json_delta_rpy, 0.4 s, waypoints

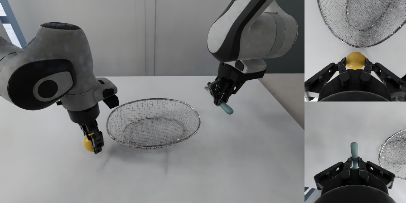R 485 -264 91, 0 -1 -100, -29 96 -1, 20. L 331 158 51, -4 1 -100, -78 -62 2, 56. Camera -2 -16 481, 77 -1 -63, 0 -100 1

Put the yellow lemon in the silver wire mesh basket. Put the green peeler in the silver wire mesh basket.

{"right": {"position": {"x": -23.3, "y": 47.5, "z": 31.8}, "rotation": {"roll": 0.3, "pitch": 0.4, "yaw": 14.0}, "grip": 0.00}, "left": {"position": {"x": -1.3, "y": 0.4, "z": 37.0}, "rotation": {"roll": 0.2, "pitch": 0.3, "yaw": 3.5}, "grip": 0.19}}
